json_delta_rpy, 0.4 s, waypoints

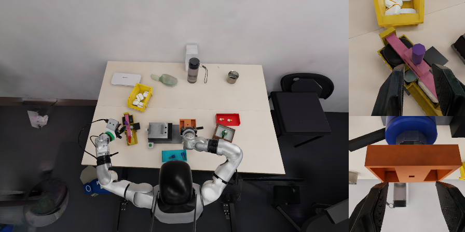R 335 -74 168, 67 -4 -74, 7 100 0, 52. L 379 300 124, 72 -39 -57, -48 -88 1, 29. Camera 2 0 1058, 41 0 -91, -4 -100 -2

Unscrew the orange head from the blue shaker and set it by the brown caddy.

{"right": {"position": {"x": 7.8, "y": -1.6, "z": 0.0}, "rotation": {"roll": -1.0, "pitch": -2.3, "yaw": 0.5}, "grip": 0.62}, "left": {"position": {"x": 0.1, "y": 0.0, "z": -0.2}, "grip": 0.37}}
